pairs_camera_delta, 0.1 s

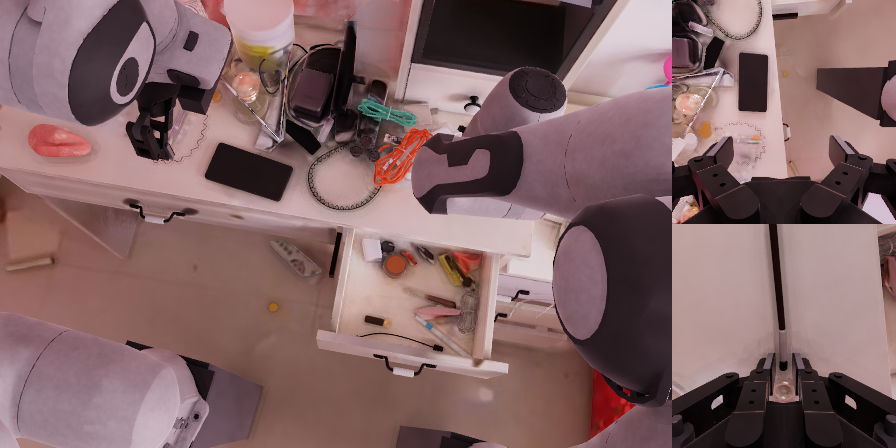R 210 -68 1007, -8 27 96, -45 85 -28, 16. L -198 -129 745, -2 33 95, -26 91 -32, 85. Camera 959, 0 -31 -95

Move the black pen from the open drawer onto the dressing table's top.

R: position x=+0 y=+0 z=-13 rotation rx=-0.5 ry=-0.2 rz=-0.4 grip=+10 | L: position x=+8 y=+2 z=+35 rotation rx=+0.0 ry=+0.7 rz=+0.8
